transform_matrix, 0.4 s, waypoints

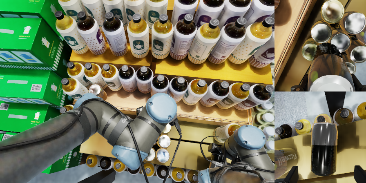R 291 -370 122, -24 -12 -96, 19 97 -17, 88. L 356 5 261, -9 16 -98, -87 -50 0, 64. Camera 288 -30 950, 31 12 -94, 14 -99 -8
right matrix: -0.952 0.193 -0.237 0.291 0.226 0.966 -0.123 -0.370 0.205 -0.171 -0.964 0.122; gripper: 0.088
left matrix: 0.493 -0.865 -0.093 0.356 -0.851 -0.501 0.156 0.005 -0.182 0.002 -0.983 0.261; gripper: 0.064

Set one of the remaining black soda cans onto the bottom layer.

right matrix: -0.948 0.211 -0.240 0.288 0.244 0.963 -0.118 -0.374 0.206 -0.171 -0.963 0.103; gripper: 0.087
left matrix: 0.492 -0.866 -0.093 0.356 -0.852 -0.501 0.156 0.005 -0.181 0.002 -0.983 0.243; gripper: 0.024
